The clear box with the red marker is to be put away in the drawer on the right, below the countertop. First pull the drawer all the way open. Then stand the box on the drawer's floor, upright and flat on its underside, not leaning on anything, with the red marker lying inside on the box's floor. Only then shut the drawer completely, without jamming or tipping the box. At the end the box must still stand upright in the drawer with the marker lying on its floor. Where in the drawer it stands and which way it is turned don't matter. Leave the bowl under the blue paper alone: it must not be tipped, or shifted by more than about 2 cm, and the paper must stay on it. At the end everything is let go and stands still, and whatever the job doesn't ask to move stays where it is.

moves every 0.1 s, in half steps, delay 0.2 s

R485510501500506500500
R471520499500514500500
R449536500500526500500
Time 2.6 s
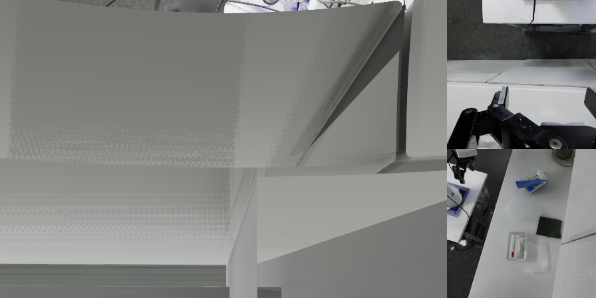C578 R575778348474596513596527496087e586720458

R428550499498534500500
R415558496498538500500
R408562497498540500500
R410562497498542501500
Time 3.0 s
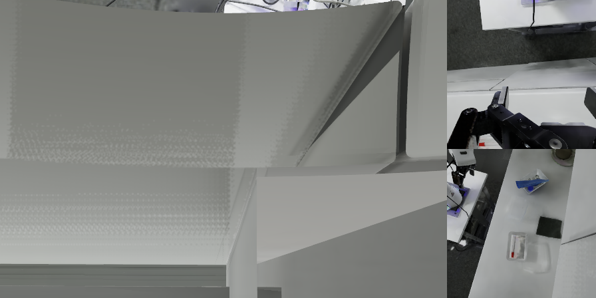C578 R569782348476596516595526485087e587720456

R410560497498542501500
R412560498498542501500
R412560498498540501500
R412560500498540501500
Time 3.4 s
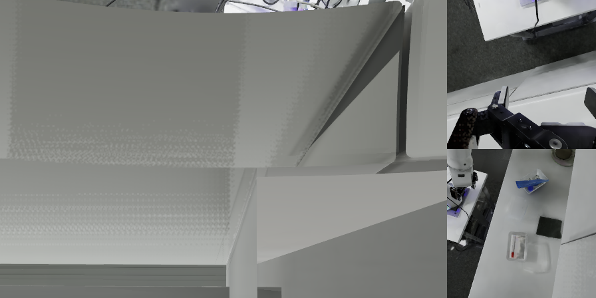C578 R557790348481596520591525467087e588718452

R412560500497542503500
R412560500497542503500
R412560500498542501500
R412562500500542502500
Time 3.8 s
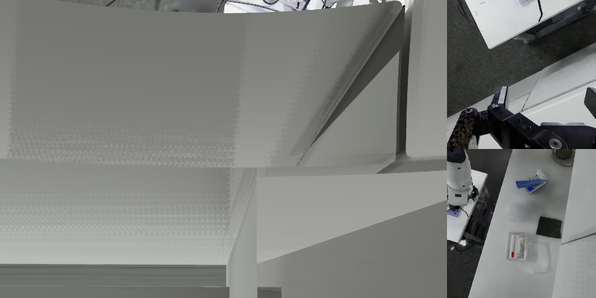C578 R545799348486596523583524449087e589715446

R412562500500542502500
R412562498500540502500
R410560497500540502500
R411558495496540501500
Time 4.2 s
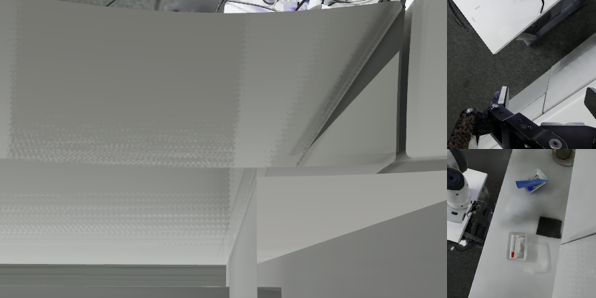C578 R533807348491596525571524433087e587712438

R409556495494540501500
R410556491490538500500
R410556489486538497500
R413558488481536495500
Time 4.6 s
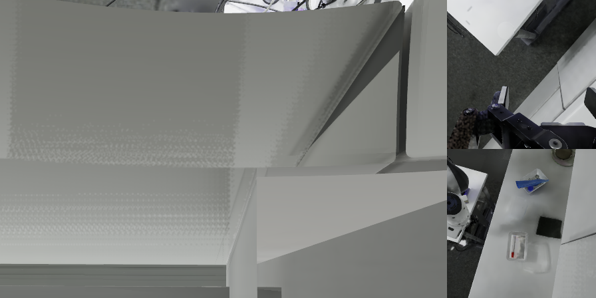C578 R521816349496597524557522421087e583710429

R415560484475536494500
R418560483467536492500
R422562484463532491500
R426564484457528492500
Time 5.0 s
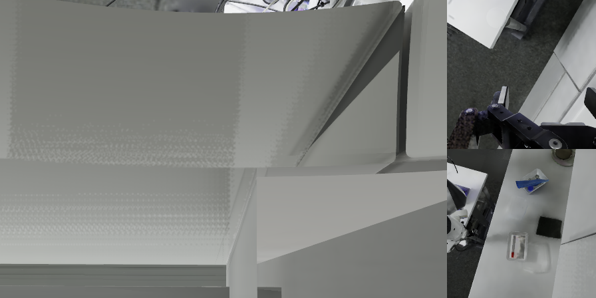C578 R509825347501599514542512410087e577709422

R429566487453524491500
R435564489448520492500
R439560490448518494500
R443556489448516496500
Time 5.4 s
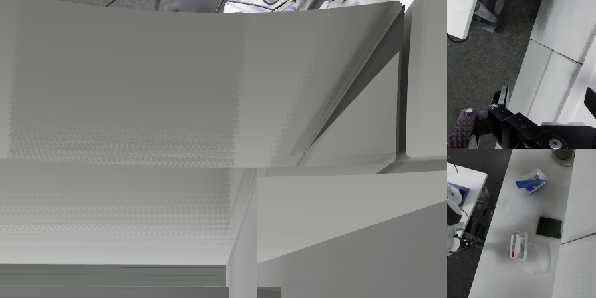C578 R498834344507599492528490405087e571710416

R446556487447514498500
R446556485449512500500
R442556486449512500500
R436554485451512501500
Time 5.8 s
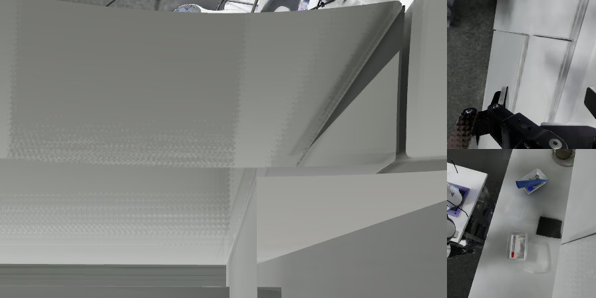C578 R491842342510592463518462409087e565711411

R432552482451512501500
R426552481449512500500
R424552482447512500500
R425552486451512499500
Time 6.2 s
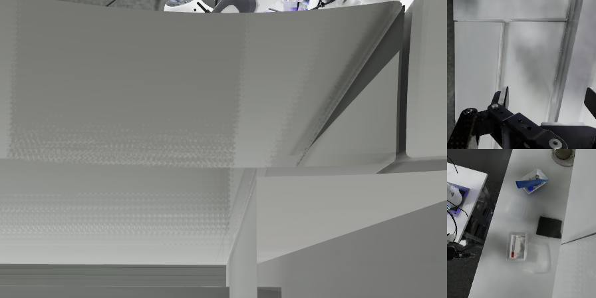C578 R485850340508579439510439422087e557714401

R430548490457510500500
R439542490463510501500
R455528489475506502500
R464522487479504501500
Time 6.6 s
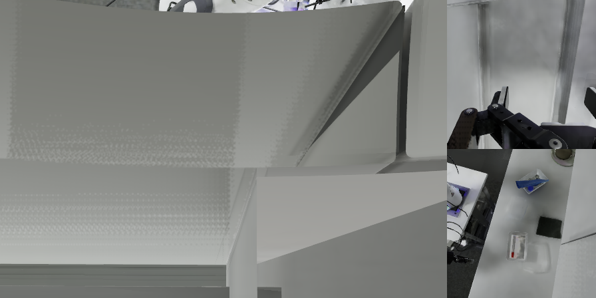C578 R477856338505562421503421438087e546721391

R468514486479504501500
R470510487479504501500
R471512491481506502500
R473512494481506502500
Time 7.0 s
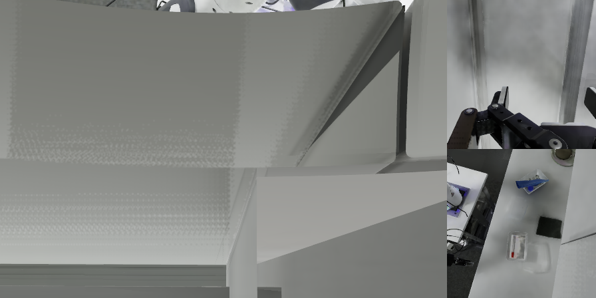C578 R473860337504553415501415447087e538727386

R473512494481506502500
R475510494483504502500
R479506495487504503500
R482502496491502504500
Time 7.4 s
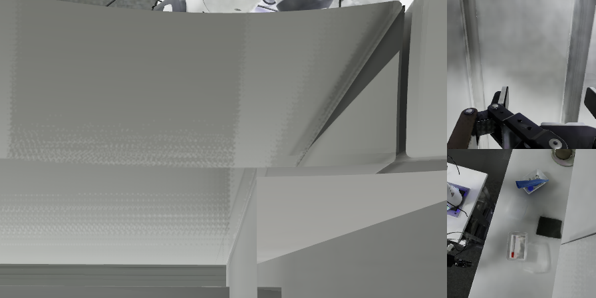C578 R471862336502547412499412453087e534731385

R487498495493502504500
R487494495495502505500
R488492497495502503500
R488492497495502503500
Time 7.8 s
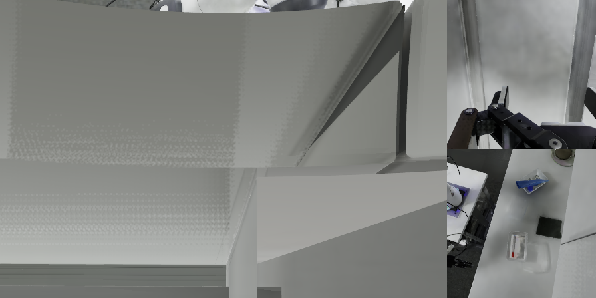C578 R470864336502544410499410456087e531733384

R492494500
R494496501
hold
hold
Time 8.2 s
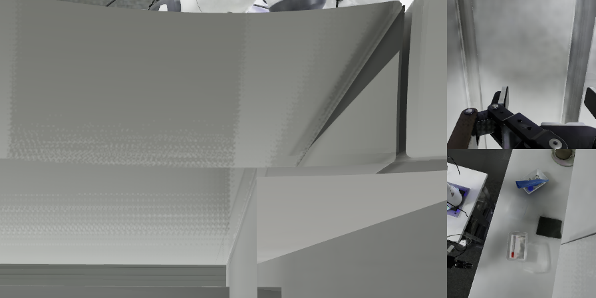C578 R469863336500543410500410457087e531733384

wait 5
R497508487
R493516476
R492522465
R491528461
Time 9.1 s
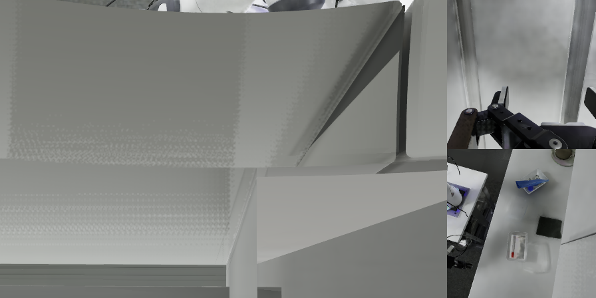C578 R468863335500542409500409458087e530733385

R493530459
R495530462
R497526469
R498522475
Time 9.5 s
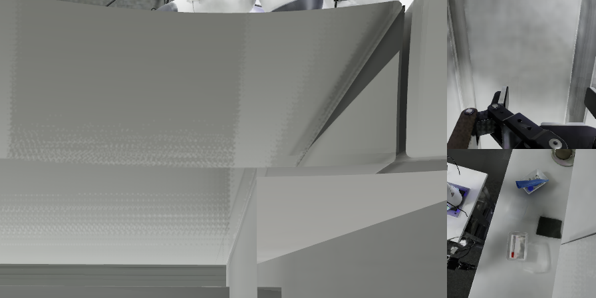C578 R467865329500540409500409460087e529736382

R497520479
R498518481506500501500
R497516485506500501500
R500516484506500501500
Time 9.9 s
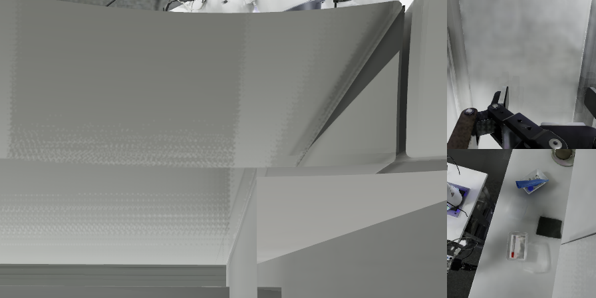C578 R467868325500540408500408460087e528739380

R500518484506500501500
R499516485506500501500
R500514490506500501500
R499512496508500502500
